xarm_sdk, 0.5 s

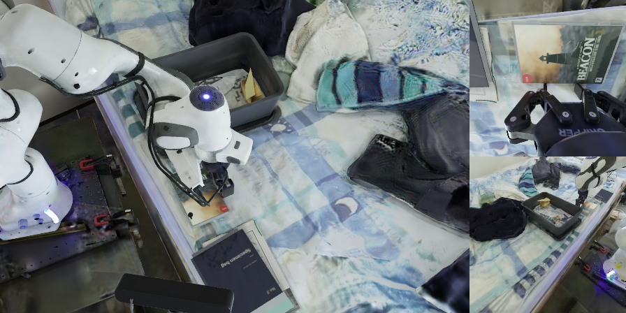R 440 -224 54, 0 -10 -100, -6 99 -10, 60. Camera 252 -745 1173, 20 45 -87, 92 -40 0
arm.set_servo_cartesian([439.6, -223.9, 53.7, -174.5, -0.3, -176.8])
arm.set_gripper_position(585)

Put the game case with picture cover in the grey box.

arm.set_servo_cartesian([437.2, -223.3, 69.2, -174.9, 0.0, -176.3])
arm.set_gripper_position(580)
